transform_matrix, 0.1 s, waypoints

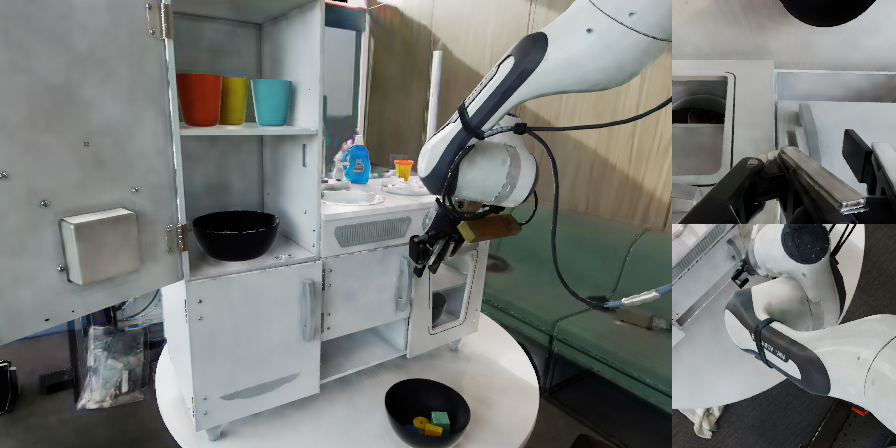R 525 -197 323, 36 -7 -93, 19 98 0, 40. Camera 50 485 642, 72 -64 -27, -66 -75 3
matrix: -0.913 0.188 0.362 0.525 0.174 0.982 -0.072 -0.197 -0.369 -0.002 -0.929 0.323; gripper: 0.040

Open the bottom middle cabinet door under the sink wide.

matrix: -0.915 0.193 0.355 0.542 0.182 0.981 -0.066 -0.200 -0.361 0.004 -0.933 0.313
